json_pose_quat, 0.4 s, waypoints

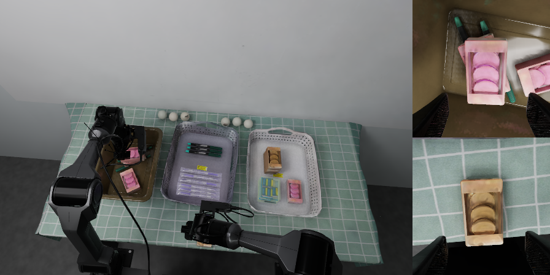R 112 -1 85, 9 -1 -100, -3 -100 1, 70. L 380 309 125, 8 1 -100, -98 -18 -8, 71. Camera -30 0 980, 49 2 -87, 8 -100 2
{"right": {"position": [0.112, -0.001, 0.085], "rotation": [0.006, 0.999, -0.014, 0.046], "gripper": 0.070}, "left": {"position": [0.380, 0.309, 0.125], "rotation": [0.029, -0.768, 0.639, -0.028], "gripper": 0.071}}

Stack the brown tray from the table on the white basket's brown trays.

{"right": {"position": [0.123, 0.000, 0.019], "rotation": [0.006, 0.999, -0.015, 0.045], "gripper": 0.072}, "left": {"position": [0.380, 0.310, 0.125], "gripper": 0.072}}
